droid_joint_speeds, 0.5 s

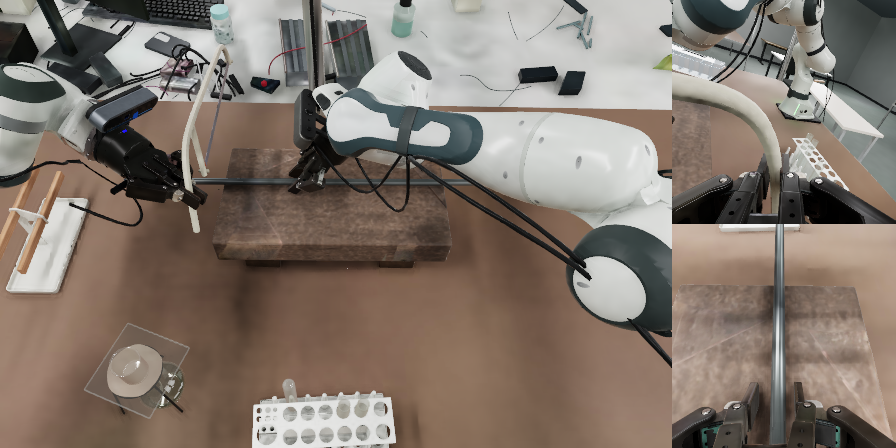R joints 27 49 15 -73 27 138 -76, 617 39 148, -1 57 -82, 100 2 0, 36. L joints 9 22 -22 -111 -61 91 111, 456 185 300, -48 -85 -24, -85 38 36, 12. Camera -11 -29 932, 55 -2 -83, 1 -100 2

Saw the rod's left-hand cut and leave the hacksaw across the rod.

[0.00, 0.00, 0.00, 0.00, 0.00, 0.01, 0.00, 1.00, 0.00, 0.00, 0.00, 0.00, 0.00, 0.00, 0.00, 1.00]
